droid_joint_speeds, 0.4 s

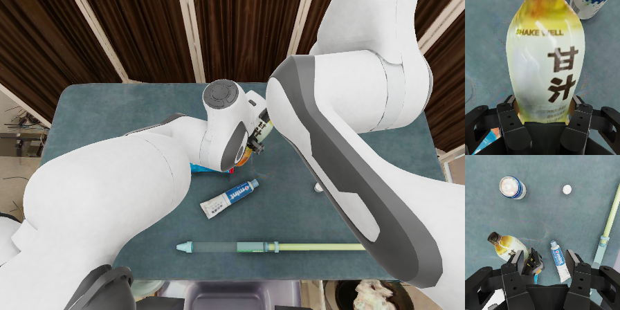R joints 18 -7 -7 -119 0 114 44, 516 -146 344, 3 1 -100, -97 -22 -4, 54. L joints -20 21 -5 -122 -11 155 -19, 564 -31 125, 15 -20 -97, -67 -74 4, 59. Camera 220 -12 859, 38 3 -93, 7 -100 -1

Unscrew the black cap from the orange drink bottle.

[0.10, 0.14, 0.13, 0.23, 0.01, -0.09, 0.38, 0.36, 0.88, -0.06, -0.79, -0.17, -1.44, 0.11, 1.90, 0.77]
